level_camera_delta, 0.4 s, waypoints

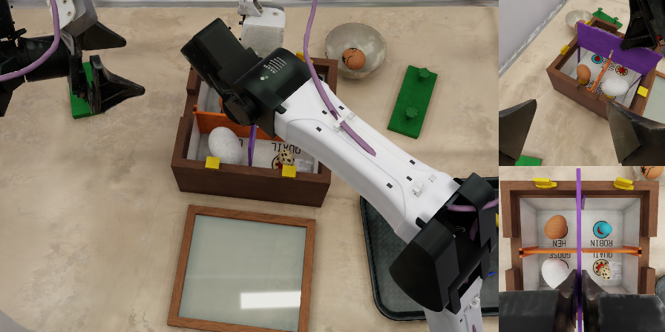R 9 675 401, 9 75 66, 99 -1 -12, 5. L -188 621 440, 88 28 39, 40 0 -91, 90. Camera 855, 0 92 40, 100 0 0

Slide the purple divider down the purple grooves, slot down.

R505503499502500502495 L500500500500500500499
